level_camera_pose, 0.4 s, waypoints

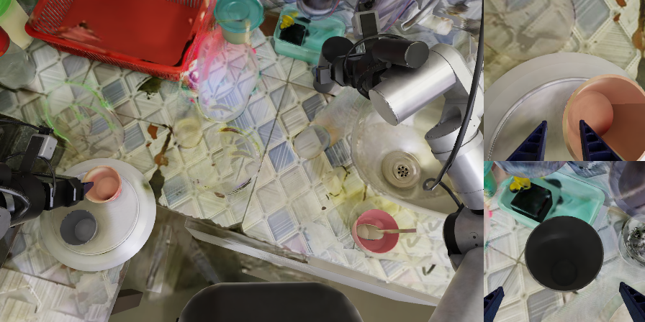R 241 695 439, -13 74 66, 98 -1 20, 103. L -320 791 194, 27 86 42, 96 -21 -18, 31. Camera 859, 3 95 30, 100 -3 0
R560674360487574566598499520103 L420698298527586542596479482031

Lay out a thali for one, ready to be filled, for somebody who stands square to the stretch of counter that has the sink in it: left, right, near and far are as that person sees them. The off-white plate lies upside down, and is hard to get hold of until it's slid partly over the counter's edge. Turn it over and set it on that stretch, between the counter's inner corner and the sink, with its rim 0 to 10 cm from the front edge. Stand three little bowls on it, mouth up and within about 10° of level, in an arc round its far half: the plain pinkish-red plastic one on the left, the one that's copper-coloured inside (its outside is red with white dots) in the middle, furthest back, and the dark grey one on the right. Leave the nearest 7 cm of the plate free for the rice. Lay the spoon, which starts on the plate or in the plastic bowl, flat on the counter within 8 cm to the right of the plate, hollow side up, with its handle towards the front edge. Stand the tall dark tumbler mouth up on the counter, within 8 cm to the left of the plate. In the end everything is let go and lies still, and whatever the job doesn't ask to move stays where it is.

R559683369487575565598500519100 L421699299527586542596478482000
